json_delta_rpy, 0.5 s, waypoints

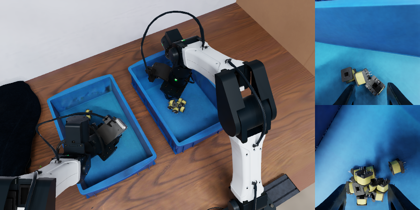R 426 -268 81, 17 9 -98, 58 -82 2, 38. L 389 -41 55, 40 -68 -62, -92 -29 -28, 32. Camera -16 12 834, 47 -24 -85, -46 -89 0

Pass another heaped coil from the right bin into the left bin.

{"right": {"position": {"x": -9.8, "y": -0.2, "z": -39.6}, "rotation": {"roll": 0.4, "pitch": 3.9, "yaw": -1.2}}, "left": {"position": {"x": -0.4, "y": 0.2, "z": -0.5}, "rotation": {"roll": 0.1, "pitch": 0.1, "yaw": 0.0}}}
